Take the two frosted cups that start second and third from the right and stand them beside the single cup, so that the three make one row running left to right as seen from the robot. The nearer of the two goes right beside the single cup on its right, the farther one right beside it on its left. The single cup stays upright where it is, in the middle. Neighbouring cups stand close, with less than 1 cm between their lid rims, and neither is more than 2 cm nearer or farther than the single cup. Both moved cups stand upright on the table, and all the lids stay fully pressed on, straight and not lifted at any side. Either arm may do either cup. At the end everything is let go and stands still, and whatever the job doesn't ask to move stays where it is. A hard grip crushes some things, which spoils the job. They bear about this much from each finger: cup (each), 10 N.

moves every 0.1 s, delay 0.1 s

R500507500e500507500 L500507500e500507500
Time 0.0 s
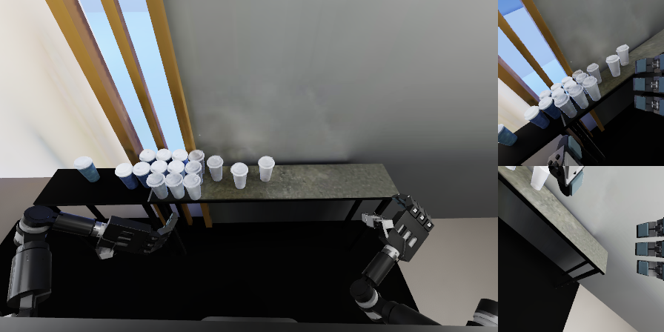C546 R615690369481578560402490482114e609646261 L395695363470534589595503531114e379645273 E500547

R502513500e500514500 L503513500e501514500
R501517500e500518500 L504517500e501518500
R501518500e500518500 L503517500e501518500
R501517500e500518500 L502517500e501518500
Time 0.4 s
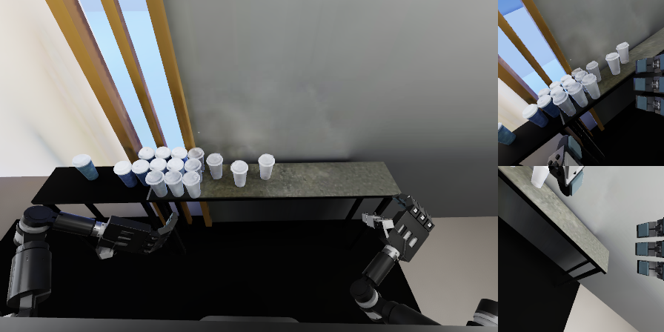C546 R615690369481578560402490482114e609645261 L395695363470534589595503531114e379645273 E500547

R501517500e501517500 L502517500e501518500
R501517500e501518501 L502517500e501518500
R501517500e500518500 L502517500e501518500
R501517500e500518500 L502517500e501518500
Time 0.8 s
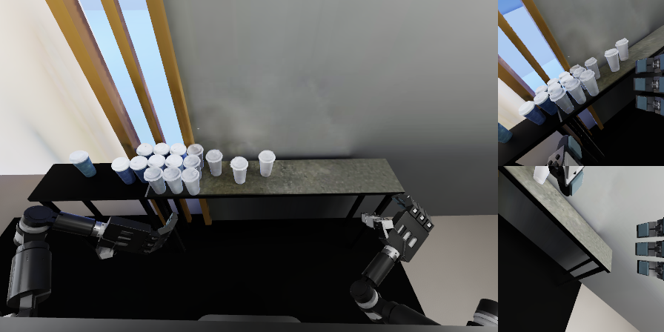C546 R615690368481578560402490482114e609645261 L395695363470534589595503531114e379645273 E500547

R501517500e500518501 L501517500e500518500
R501518500e500517501 L501518500e500517500
R501518500e500518500 L501518500e500518500
R501517500e500518500 L501517500e500518500
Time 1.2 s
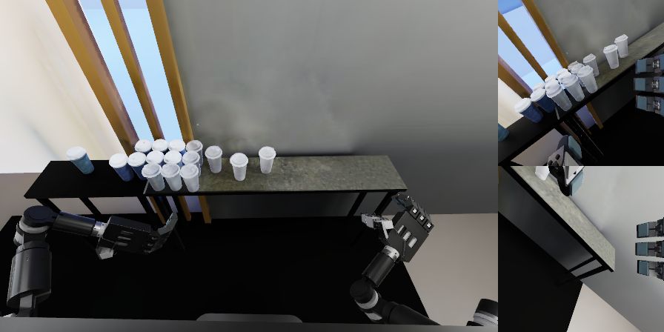C546 R615690368481578560402490482114e609645261 L395695363470534589595503531114e379645273 E500547

R501517500e500518500 L500517500e500518500
R501517500e500517500 L500518500e500517500
R501517500e500517500 L501518500e501518500
R501517500e500518500 L501517500e500518500
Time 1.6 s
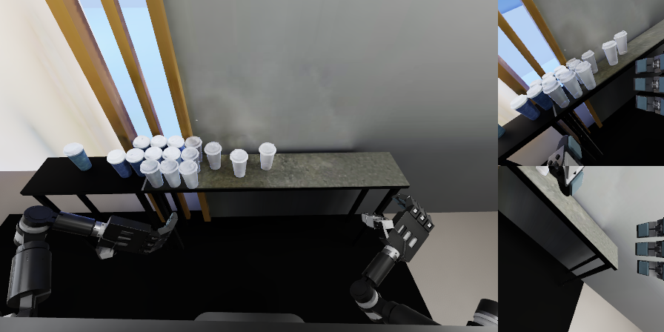C546 R615690368481578560402490482114e609645261 L395695363470534589595503531114e379645273 E500547

R501518500e500518500 L500518500e500518500
R501517500e500518501 L500518500e500518500
R501517500e500518500 L501518500e500518500
R501517500e500518500 L501517500e500518500
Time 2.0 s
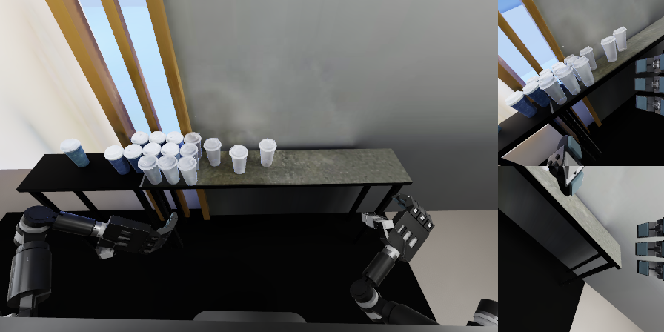C546 R615690368481578560402490482114e609645261 L395695363470534589595503531114e379645273 E500547

R501517500e500518501 L500517500e500518500
R501518500e500517501 L500518500e500517500
R501517500e500518501 L501518500e501518500
R501517500e500518500 L501517500e501518500
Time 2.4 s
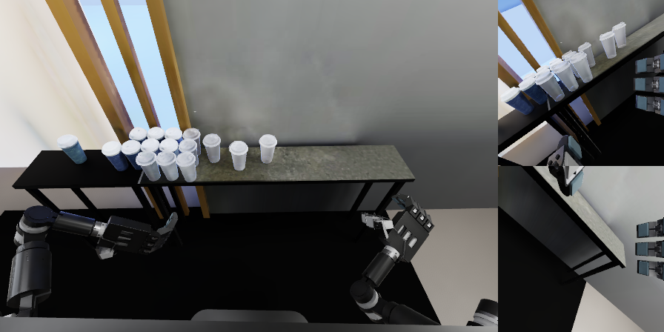C546 R615690368481578560402490482114e609645261 L395695363470534589595503531114e379645273 E500547

R501517500e500518500 L500517500e500518500
R501517500e500518500 L500518500e500518500
R501518500e500518500 L501518500e500518500
R501511500e500512501 L501512500e500512500
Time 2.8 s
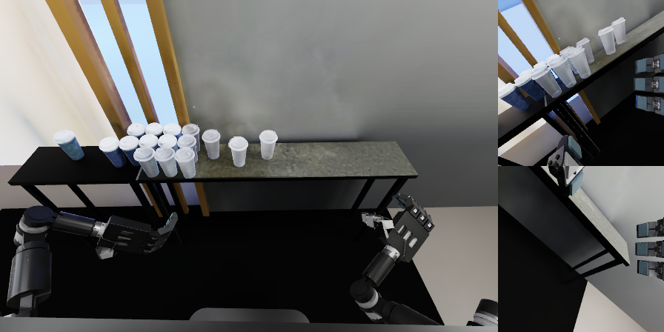C546 R615690368481578560402490482114e609645261 L395695363470534589595503531114e379644273 E500547

R501505500e501505500 L500506500e500505500
R501502501e500503500 L500503500e500503501
R502503500e501504499 L501502500e500504500
R501503500e502505499 L500503500e500505500
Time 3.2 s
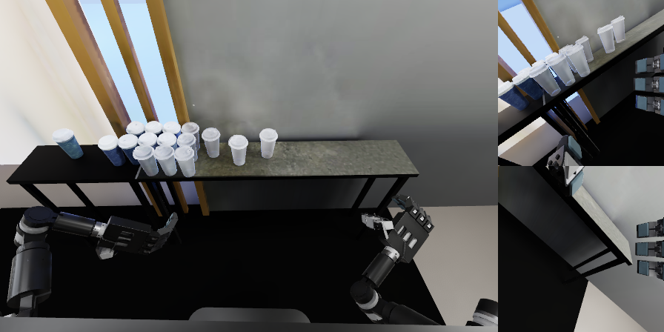C546 R615691368481578560402490482114e609646261 L395696363470534589595503531114e379645273 E500547

R501502500e502506498 L500503500e500506501
R501503500e501505499 L500504500e500505500
R501503500e501504500 L501503500e500504500
R501502500e501504499 L501503500e500505500
